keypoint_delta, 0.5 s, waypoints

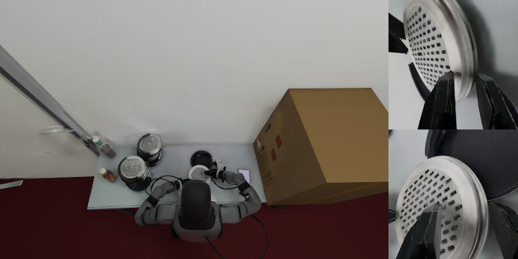R 102 1153 350, -67 64 37, 75 57 34, 44. L -19 1158 288, 68 64 36, -56 77 -30, 19. Camera 1197, 1 87 50, 100 -1 0

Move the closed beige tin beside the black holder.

R544499552500498497490497494 L549502554505493501497502497
